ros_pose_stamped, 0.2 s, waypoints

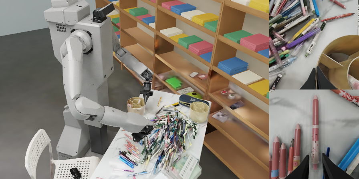R 445 -277 30, -46 21 -86, 43 90 -1, 21. L 413 34 110, 13 -70 -70, -97 -23 5, 2. Camera 895 -1512 1341, -28 77 -56, 94 35 0
right_pose: {position: {x: 0.4452, y: -0.2774, z: 0.0299}, orientation: {x: -0.213, y: -0.942, z: -0.051, w: 0.255}}
right_gripper: {position: 0.0205}
left_pose: {position: {x: 0.4129, y: 0.0340, z: 0.1102}, orientation: {x: 0.729, y: -0.567, z: 0.286, w: 0.257}}
left_gripper: {position: 0.0021}

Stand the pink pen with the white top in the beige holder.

right_pose: {position: {x: 0.4428, y: -0.2760, z: 0.0204}, orientation: {x: -0.212, y: -0.942, z: -0.052, w: 0.255}}
right_gripper: {position: 0.0210}
left_pose: {position: {x: 0.4130, y: 0.0340, z: 0.1102}, orientation: {x: 0.728, y: -0.567, z: 0.286, w: 0.258}}
left_gripper: {position: 0.0000}
